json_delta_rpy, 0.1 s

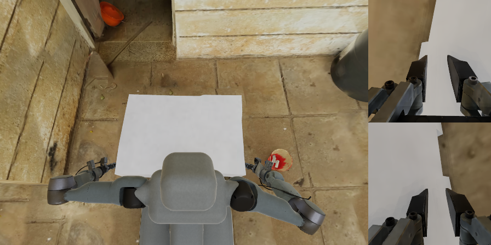R 227 -422 83, 45 41 -79, -14 -85 -51, 21. L 220 508 87, 44 -40 -80, 18 -83 52, 23. Camera -15 10 1568, 36 1 -93, 1 -100 0

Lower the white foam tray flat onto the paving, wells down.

{"right": {"position": {"x": 0.8, "y": -10.0, "z": 5.3}, "rotation": {"roll": -2.2, "pitch": -1.2, "yaw": 3.2}, "grip": 0.49}, "left": {"position": {"x": -0.5, "y": 11.3, "z": 4.7}, "rotation": {"roll": 0.2, "pitch": 0.1, "yaw": 0.3}, "grip": 0.49}}
